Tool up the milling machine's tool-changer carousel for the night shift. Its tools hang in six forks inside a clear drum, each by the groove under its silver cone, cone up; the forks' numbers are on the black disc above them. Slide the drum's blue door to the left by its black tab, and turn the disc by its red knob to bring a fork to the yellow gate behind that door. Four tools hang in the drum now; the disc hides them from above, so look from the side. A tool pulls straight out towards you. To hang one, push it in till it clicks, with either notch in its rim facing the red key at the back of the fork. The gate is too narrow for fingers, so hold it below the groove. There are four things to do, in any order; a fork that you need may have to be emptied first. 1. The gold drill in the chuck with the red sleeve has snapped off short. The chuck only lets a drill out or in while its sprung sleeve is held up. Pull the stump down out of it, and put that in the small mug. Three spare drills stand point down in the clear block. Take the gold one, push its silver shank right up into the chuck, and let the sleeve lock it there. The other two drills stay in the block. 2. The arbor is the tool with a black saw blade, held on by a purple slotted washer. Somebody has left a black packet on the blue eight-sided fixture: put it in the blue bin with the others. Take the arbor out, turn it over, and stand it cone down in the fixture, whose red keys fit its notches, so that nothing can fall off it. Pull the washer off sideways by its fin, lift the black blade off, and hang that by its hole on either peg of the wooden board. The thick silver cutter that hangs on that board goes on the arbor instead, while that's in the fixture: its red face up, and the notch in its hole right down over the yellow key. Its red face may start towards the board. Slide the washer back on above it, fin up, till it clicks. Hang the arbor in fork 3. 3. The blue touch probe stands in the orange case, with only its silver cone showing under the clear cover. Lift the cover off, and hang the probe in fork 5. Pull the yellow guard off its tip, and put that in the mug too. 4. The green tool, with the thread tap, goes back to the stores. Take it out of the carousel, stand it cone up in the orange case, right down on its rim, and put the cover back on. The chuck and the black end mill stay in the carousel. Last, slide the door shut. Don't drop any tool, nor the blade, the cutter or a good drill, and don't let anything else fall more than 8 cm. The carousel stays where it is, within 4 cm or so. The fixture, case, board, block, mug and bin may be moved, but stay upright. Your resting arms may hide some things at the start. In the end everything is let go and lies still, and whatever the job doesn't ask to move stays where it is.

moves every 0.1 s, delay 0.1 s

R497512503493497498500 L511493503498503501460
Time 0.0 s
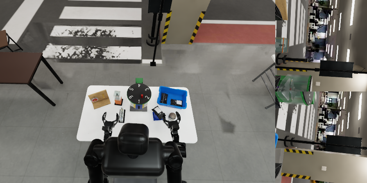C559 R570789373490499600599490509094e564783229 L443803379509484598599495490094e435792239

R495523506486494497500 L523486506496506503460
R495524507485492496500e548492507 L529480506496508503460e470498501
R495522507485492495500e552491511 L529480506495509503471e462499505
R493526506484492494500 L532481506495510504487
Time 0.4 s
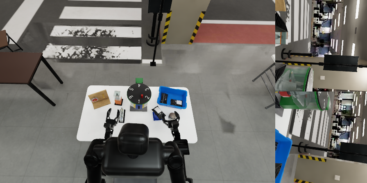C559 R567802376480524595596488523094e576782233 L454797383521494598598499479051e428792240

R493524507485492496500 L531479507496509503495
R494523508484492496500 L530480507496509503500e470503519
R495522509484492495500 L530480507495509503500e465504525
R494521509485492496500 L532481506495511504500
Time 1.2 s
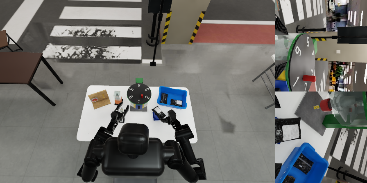C559 R562824380468567567587494549094e598782261 L479786389546513588589501453049e415797261

R494525508484493496500 L531483510496511505500
R494525508484492496500 L532484510495511504500
R494526508484492495500 L531486511495510504500
R496514506491495497500 L519488507498506501500
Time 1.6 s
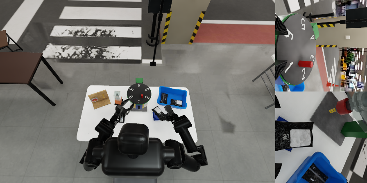C559 R560834382466581548582500557094e603781275 L490783392556523579581501442049e415800277

R498503503 L516492507498505501500
L519498507496507503500e503497536
L520493509497507503500e503495539
L510496507499503502500
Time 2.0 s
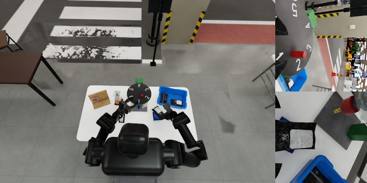C559 R560834383466582546581500559094e603780281 L497781395562528573576501435049e418800290

L509497505499503501500
L510500504497503501500
L509498505498503501500
Re504496501 L509498503499503501500e497495516
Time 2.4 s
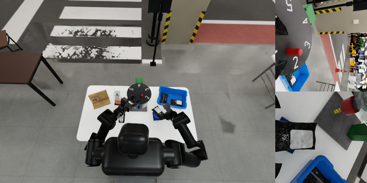C559 R560834383466582546581501559094e604780281 L500780397565530570573500432049e419798298

Re505495501 L508500503498503501500e496494515
R502500501 L506500504498502502500
L506500504499502501500
L507499502499502500500
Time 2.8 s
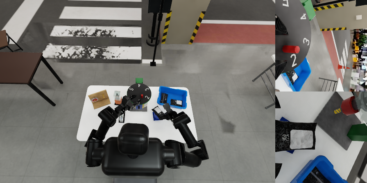C559 R560834383466582546581501559094e605779281 L503779398567533567571500430049e419797303

L503500501
Le496497505
Le495497503
L499501501
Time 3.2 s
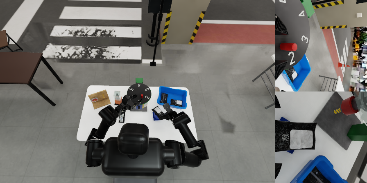C559 R560834383466582546581501559094e605779281 L504779398567533566570499429049e419796305

hold
hold
R497509504 L506504506
R494518509 L512507511
R492522510 L515508513
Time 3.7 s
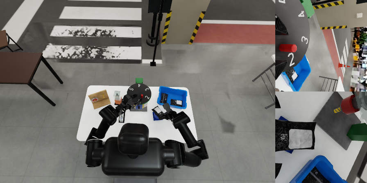C559 R559838385466582546581501559094e604780283 L506781401567533566570499429049e419795306

R492522511 L516507513
R492521511 L513506511e502495512
R492521511 L512505509e499494512
R493517510 L506504507
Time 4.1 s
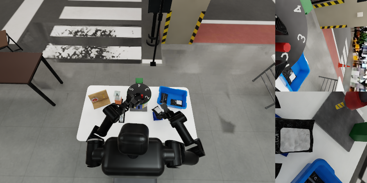C559 R555847390466582546581501559094e600783286 L512783406567533566570499429049e421794310

R495514507 L504502504
R497509505 L502501502500500500465
R498506503 L501500501500500500465
R499502502500500500461 L501499500500500500472
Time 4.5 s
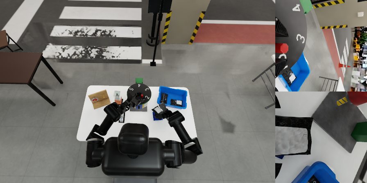C559 R554850391466582546581501559094e598784288 L512784407567534566570499429025e421793311

R500500501500500500461 L500499500500500500489e494496504
R500500500500500499465 Le492496505
R500500500500500499480
R500501499500500500489
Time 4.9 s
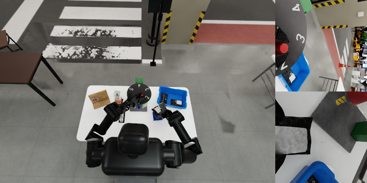C559 R554850392466582546581500559066e598784289 L512784407567534566570499429018e419793312

R500501499500500500489 L500500500500500500506
R500486499500500500490
R500471499
R500472504
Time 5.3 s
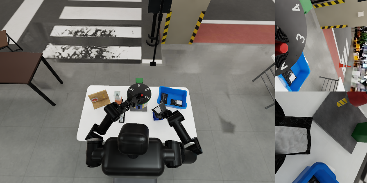C559 R554846390466583545581501559066e598784289 L512784407567534566570499429018e420793312

R501486505 L507500505500496500500
R500497501 L513500511500493500500
R500498501 L514500516500491500500e520499510
R500497501 L512500517500491500500e517496511
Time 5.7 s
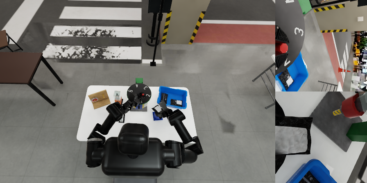C559 R554843391466582546581500559066e599783289 L516784410561534572576499435018e425793314

R500497501 L508500520500491500500
R500498501 L505500521500491500500
L501500521500491500500
L498500522500491500500e507493512
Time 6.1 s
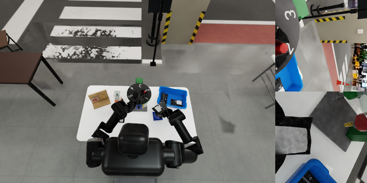C559 R554843392466582546581500559066e599783289 L518784418552534579584499445018e432792317

L494500521500491500500e501492513
L491500521500491501500
L487500519500490501500
L484500518500490500500
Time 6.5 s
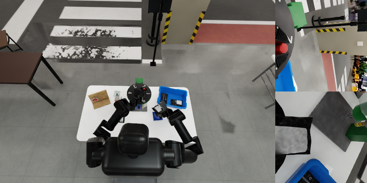C559 R554843392466582546581500559066e599783289 L515784426541534585590499456018e434790321

L481500515500490500500e492495507
L477500513500490500500e487494508
L475500510501491501500
L475500507501491501500
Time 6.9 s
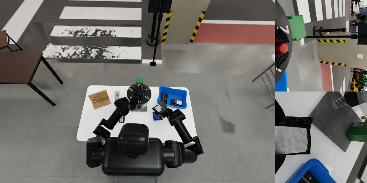C559 R554843392466582546581500559066e599783289 L508784430531534589595499468018e433789322

L483500503500493500500
L488500500500495500500e489497503
L489500499500495500500e486495505
L490500499500496501500
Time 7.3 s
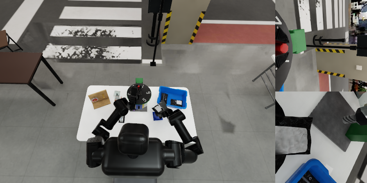C559 R554843392466582546581500559066e599783289 L502784430523534591597499477018e431789322

L492500499500497501500
L492500498500497500500
L491500498500497500500e490497502
L492500497500497500500e488496503
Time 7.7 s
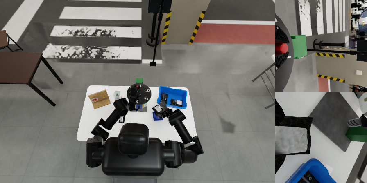C559 R554843392466582546581500559066e599783289 L499784429519534592598498481018e429789322

L495500498
L498500500
L499500500
hold
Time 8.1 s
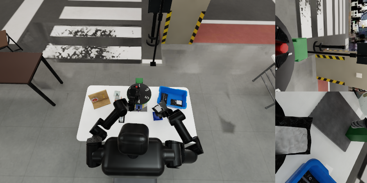C559 R554843392466582546581500559066e599783289 L498784429517534592598499482018e426788322

hold
hold
R510501510500506500490 L499500500500500500531
R520502520501511500490 L499500500500500500531
R525501526502513500490 L500501500500500500525
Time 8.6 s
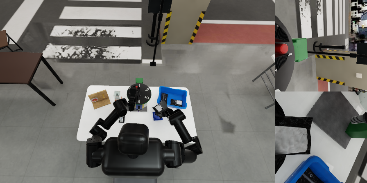C559 R558843397471582550586500551066e596785291 L498784429517534593598499482042e426788323

R526501526502513500490 L501501500500500500510
R525500527502513500490 L499495492e490495504
R524500527501513500490 L497489484e487495503
R524498527501513500490 L496483481
